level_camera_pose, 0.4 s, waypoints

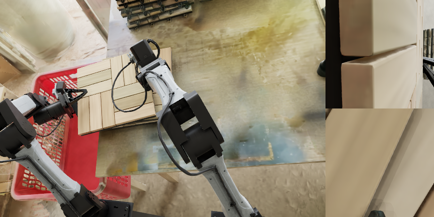R -255 781 510, -33 81 48, 81 -1 58, 0. L -522 794 467, 83 28 48, 29 -96 5, 75. Camera 857, -24 88 42, 96 26 0
R436695378467581548581499558000 L370698367583528548529404505075

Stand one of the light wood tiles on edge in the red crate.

R437696377468582547582499558000 L370699367583528548529404505013
